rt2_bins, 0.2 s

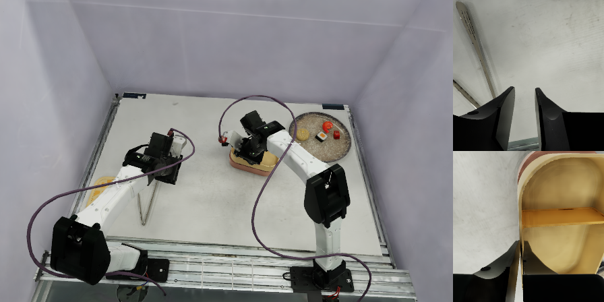R 386 -59 94, 19 29 -94, 96 -26 11, 4. L 291 224 121, 48 -13 -87, -26 -96 0, 25. Camera -123 32 950, 54 0 -84, 5 -100 3

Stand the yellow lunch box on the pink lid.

0 128 129 127 128 128 128 175 128 128 128 128 128 128 176
